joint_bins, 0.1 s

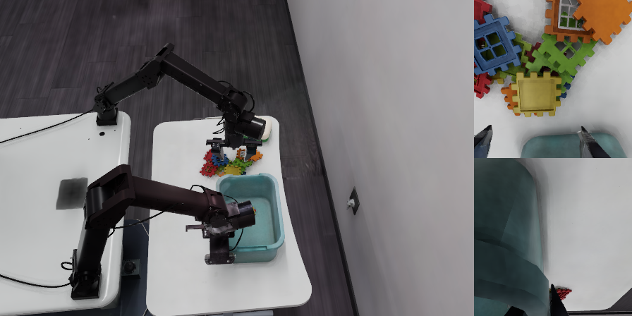R joints 11 110 74 -48 -22 104, 352 -173 110, 1 39 -92, -100 5 1, 14. L joints -27 137 119 -70 -2 -110, 418 84 96, 0 1 -100, 99 -14 -1, 67. Camera 346 -768 1184, 6 62 -79, 100 -9 0

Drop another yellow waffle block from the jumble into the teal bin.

128 128 128 128 128 128 29 128 128 127 128 128 128 199
